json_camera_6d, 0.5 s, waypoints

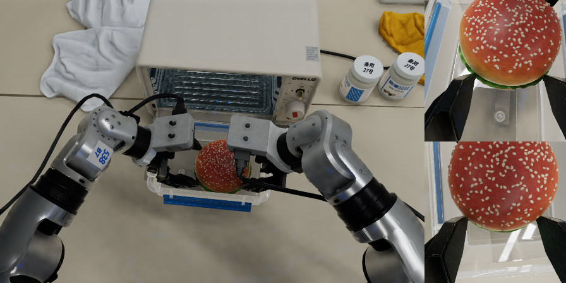R 57 43 616, -51 31 80, 17 -88 44, 60. L -28 39 626, 75 34 57, -4 88 -47, 61. Camera 654, 0 -45 -89
{"right": {"position": [0.057, 0.043, 0.616], "rotation": [-0.842, -0.363, -0.400, 0.169, -0.880, 0.443], "gripper": 0.060}, "left": {"position": [-0.028, 0.039, 0.626], "rotation": [0.665, -0.330, -0.670, -0.039, 0.880, -0.473], "gripper": 0.061}}

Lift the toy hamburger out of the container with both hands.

{"right": {"position": [0.047, 0.037, 0.608], "rotation": [-0.836, -0.376, -0.400, 0.178, -0.875, 0.450], "gripper": 0.060}, "left": {"position": [-0.017, 0.035, 0.619], "rotation": [0.672, -0.325, -0.665, -0.038, 0.882, -0.470], "gripper": 0.060}}
